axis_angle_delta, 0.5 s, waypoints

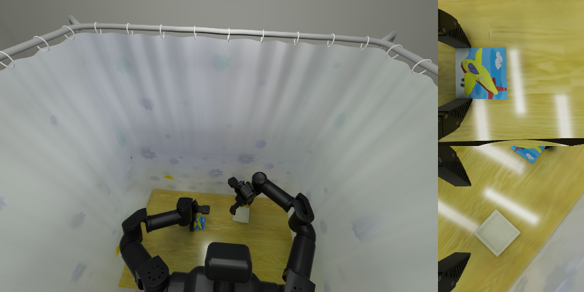R 445 -98 163, 0 0 -100, 60 -80 0, 108. L 404 202 -3, 0 0 -100, -100 -1 0, 87. Camera -74 32 1257, 70 3 -72, 7 -100 3

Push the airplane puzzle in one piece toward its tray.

right position: 0.0 0.0 0.0
left position: 0.0 -0.6 0.1; rotation: -0.01 -0.01 -1.00 4.7; gripper: 8.2
